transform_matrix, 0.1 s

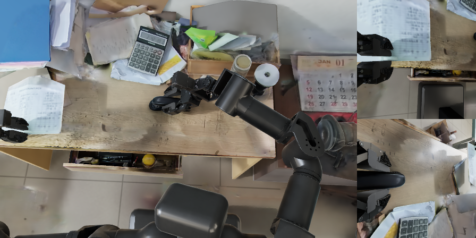R 509 104 45, 4 71 -70, 100 -6 0, 38. L 347 584 120, 12 -34 -93, -99 -7 -10, 10. Camera 69 39 1147, 32 1 -95, 4 -100 0
right matrix: 0.046 0.998 0.040 0.509 0.703 -0.061 0.709 0.104 0.710 -0.005 -0.704 0.045; gripper: 0.038
left matrix: 0.036 -0.993 0.115 0.347 -0.938 -0.074 -0.337 0.584 0.343 -0.096 -0.934 0.120; gripper: 0.010

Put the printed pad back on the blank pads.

right matrix: 0.047 0.998 0.040 0.509 0.703 -0.062 0.708 0.104 0.709 -0.005 -0.705 0.045; gripper: 0.000
left matrix: 0.050 -0.991 0.121 0.347 -0.939 -0.088 -0.334 0.597 0.341 -0.097 -0.935 0.120; gripper: 0.000
